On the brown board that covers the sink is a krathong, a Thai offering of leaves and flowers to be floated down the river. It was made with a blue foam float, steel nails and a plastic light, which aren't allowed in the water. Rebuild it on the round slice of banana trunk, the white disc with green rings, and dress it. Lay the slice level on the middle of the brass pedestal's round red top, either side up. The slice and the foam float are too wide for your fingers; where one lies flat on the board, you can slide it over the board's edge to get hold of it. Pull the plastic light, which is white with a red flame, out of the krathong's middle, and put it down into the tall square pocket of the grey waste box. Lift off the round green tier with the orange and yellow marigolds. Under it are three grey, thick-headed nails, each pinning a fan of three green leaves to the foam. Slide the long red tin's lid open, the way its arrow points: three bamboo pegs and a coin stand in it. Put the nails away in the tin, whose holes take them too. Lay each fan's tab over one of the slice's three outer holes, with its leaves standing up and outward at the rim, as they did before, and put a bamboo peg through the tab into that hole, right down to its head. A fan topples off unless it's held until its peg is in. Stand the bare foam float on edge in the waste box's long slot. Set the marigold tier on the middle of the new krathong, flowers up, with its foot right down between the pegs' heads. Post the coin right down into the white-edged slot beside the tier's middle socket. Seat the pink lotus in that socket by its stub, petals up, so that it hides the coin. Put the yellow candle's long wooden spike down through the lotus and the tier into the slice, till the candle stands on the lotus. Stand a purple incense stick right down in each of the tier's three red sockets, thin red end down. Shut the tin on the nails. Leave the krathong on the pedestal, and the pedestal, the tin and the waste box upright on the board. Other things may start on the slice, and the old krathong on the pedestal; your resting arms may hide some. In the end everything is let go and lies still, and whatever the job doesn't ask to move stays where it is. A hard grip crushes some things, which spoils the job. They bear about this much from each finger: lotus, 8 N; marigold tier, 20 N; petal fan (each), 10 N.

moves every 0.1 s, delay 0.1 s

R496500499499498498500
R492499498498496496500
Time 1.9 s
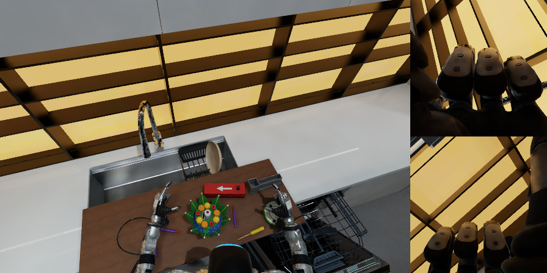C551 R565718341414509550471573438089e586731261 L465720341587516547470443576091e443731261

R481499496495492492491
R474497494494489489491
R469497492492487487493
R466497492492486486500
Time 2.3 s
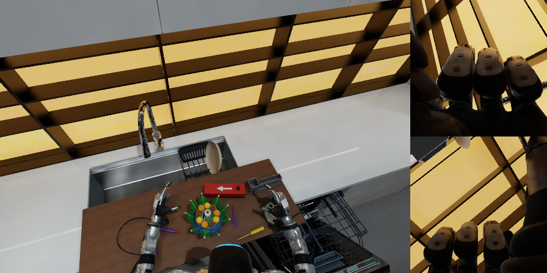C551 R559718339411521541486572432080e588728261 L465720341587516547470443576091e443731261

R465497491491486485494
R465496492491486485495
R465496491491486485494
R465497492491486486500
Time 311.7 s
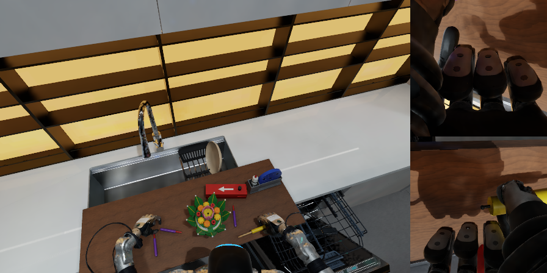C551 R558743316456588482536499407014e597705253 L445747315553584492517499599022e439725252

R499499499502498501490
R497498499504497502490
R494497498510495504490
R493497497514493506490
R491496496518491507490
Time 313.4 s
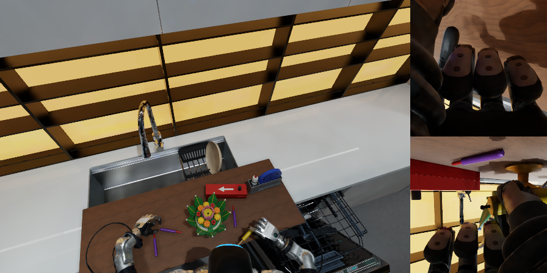C551 R544736310428566520555572459014e588727249 L445747315553584492517499599022e439725252

R481480497518492504490
R476464502520494502490
R472452506521496501490
R470443509522498500490
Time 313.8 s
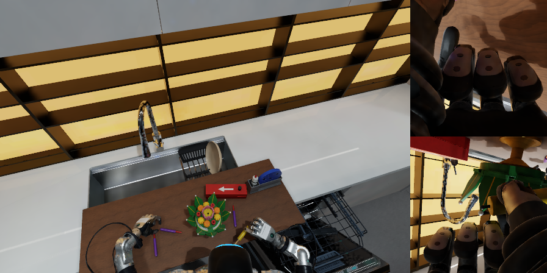C551 R538728310424559528557581482014e585731253 L445747315553584492517499599022e439725252

R469439508521499501490
R469439508520499501490
R469441507519498501490
R470443508519498500490
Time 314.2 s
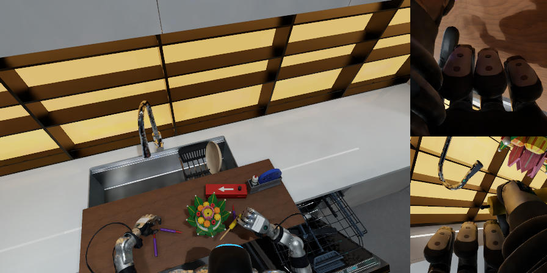C551 R528706314425550544558581507014e585730265 L445747315553584492517499599022e439725252

R470445509518499499490
R470447510518499499490
R470448511518499499490
R473458514516500496490
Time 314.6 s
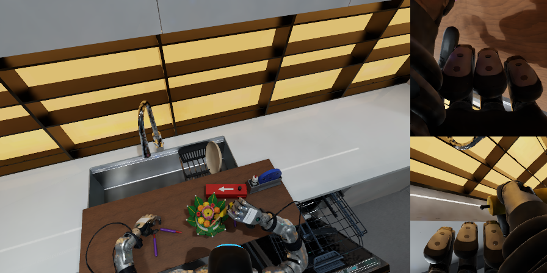C551 R517684316425537554559574531014e583723284 L445747315553584492517499599022e439725252

R476467516514502494490
R480485514511503488490
R482498512509503484490
R485510509508504480490
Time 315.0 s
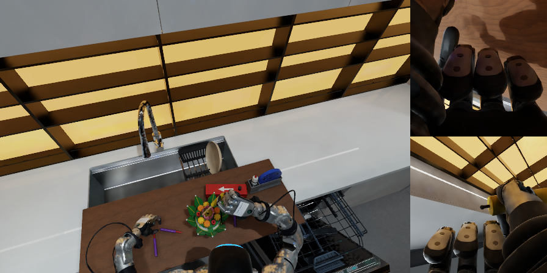C551 R509672319428532562566561545014e579711297 L445747315553584492517499599022e439725252

R486514508508504479490
R486515507508504479490
R486515507508504478490
R487515508508504478490
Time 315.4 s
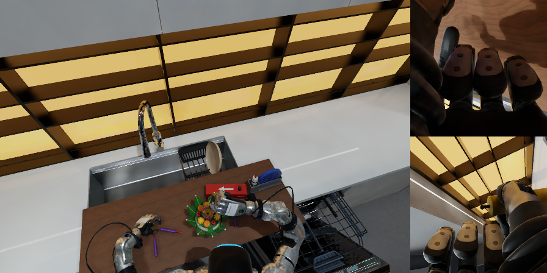C551 R504675320439541568579537548014e577702300 L445747315553584492517499599022e439725252

R488515508508505478490
R488516508508505479490
R490515508507504482490
R492511507504503487490
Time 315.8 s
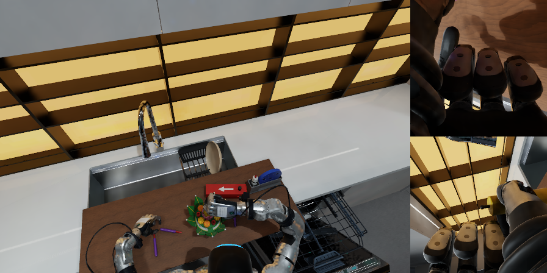C551 R500680321453547575587511548014e574693302 L445747315553584492517499599022e439725252

R495510506503503492490
R496509505502502494490
R496508504503502495490
R495507503502501496490
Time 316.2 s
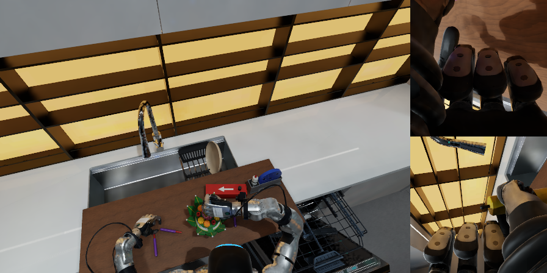C551 R499683323460549577589500546014e573691303 L445747315553584492517499599022e439725252

R496506502502501498490
R497506501
R498504501
R498501502
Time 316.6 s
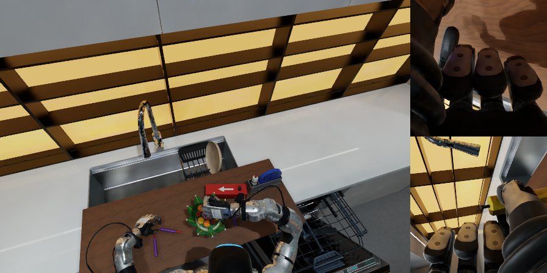C551 R498686322462549578589496546014e572691303 L445747315553584492517499599022e439725252

R497499503
R498499503
R498499503
R498498503
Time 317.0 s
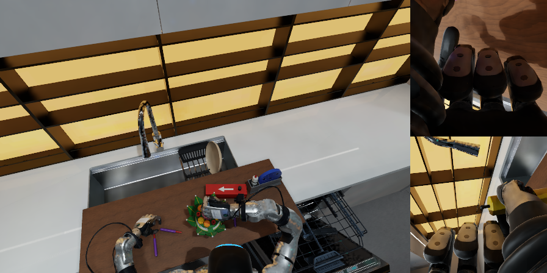C551 R498686322462549578589496546014e572692303 L445747315553584492517499599022e439725252

R498498502
R499498502
hold
hold
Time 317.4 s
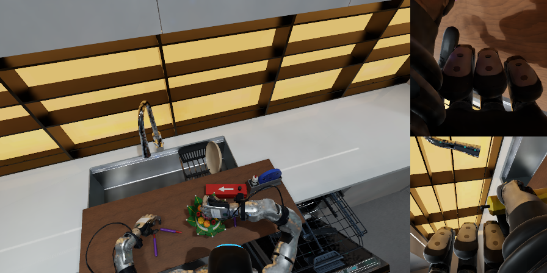C551 R498686323462549579589497545014e572692303 L445747315553584492517499599022e439725252

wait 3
R500502499
R500504499
R501507500
R501509500
